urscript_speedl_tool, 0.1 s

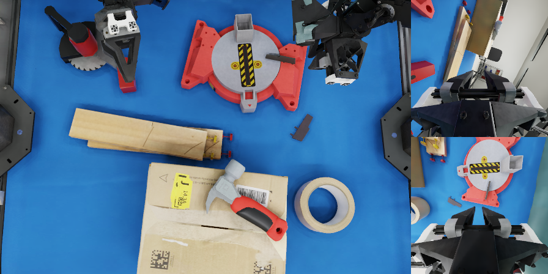R 221 667 312, -24 97 3, 0 -3 100, 18. L -137 631 267, 25 33 -91, 30 -92 -25, 29. Camera 784, 1 97 23, 100 -1 0

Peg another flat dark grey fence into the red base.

speedl(in_tool([-0.027, -0.081, 0.037, 0.09, -0.17, -0.71]), a=5) # right
rq_move(121) # right
speedl(in_tool([0.000, 0.000, 0.000, 0.00, 0.00, 0.00]), a=5) # left
rq_move(143) # left
